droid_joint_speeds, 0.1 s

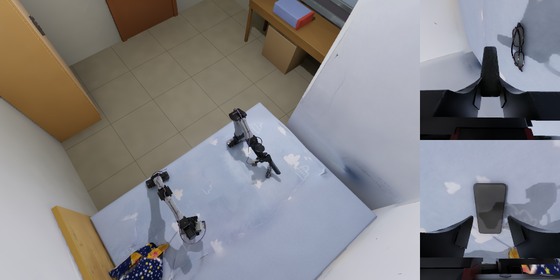R joints 6 139 121 -62 -19 -61, 489 -318 49, 12 35 -93, 93 -36 -1, 87. L joints 7 69 29 10 -6 85, 346 498 139, 83 21 -51, -49 -15 -86, 36. Camera 731 -286 2039, -38 21 -90, 48 88 0

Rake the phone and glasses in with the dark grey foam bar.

[0.00, 0.00, 0.00, 0.00, 0.00, 0.00, 0.00, 0.04, 0.00, -0.01, 0.01, 0.03, 0.02, 1.00]
